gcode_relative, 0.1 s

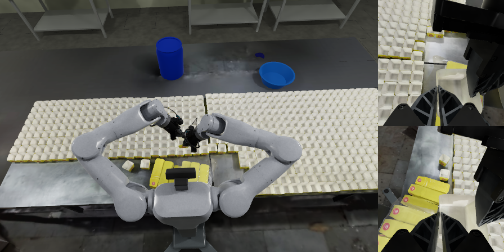R 308 -4 365, 6 56 -82, 99 4 10, 1. L 360 3 365, -8 -53 -84, -99 -4 12, 1. Camera -189 -34 1304, 55 0 -84, -4 -100 -2

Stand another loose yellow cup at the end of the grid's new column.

T1 G91 G1 X0.0 Y0.0 Z0.0 A0.0 B0.0 C0.0 S0.0
T2 G91 G1 X0.0 Y0.0 Z0.0 A0.0 B0.0 C0.0 S15.2
